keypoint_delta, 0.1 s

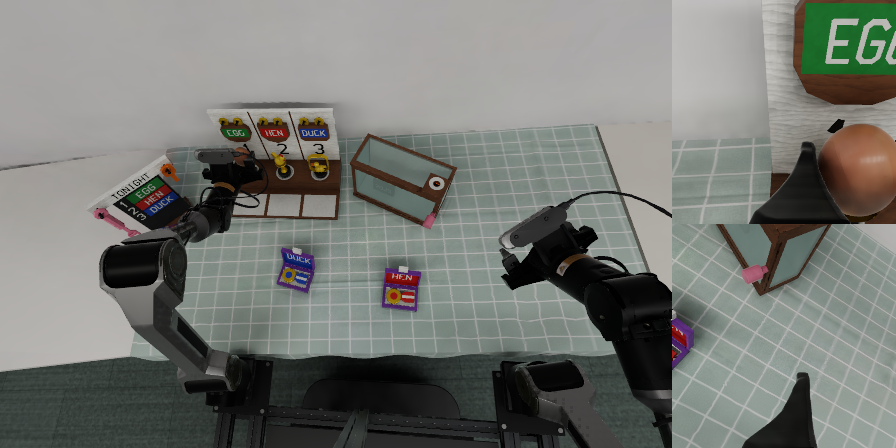R 266 602 212, -8 79 60, 85 -26 46, 65. L -307 728 511, 6 36 93, 100 0 -7, 48. Camera 850, -9 91 40, 100 9 0

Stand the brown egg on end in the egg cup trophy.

R500500500496501498504499502 L500500500508500500489500500
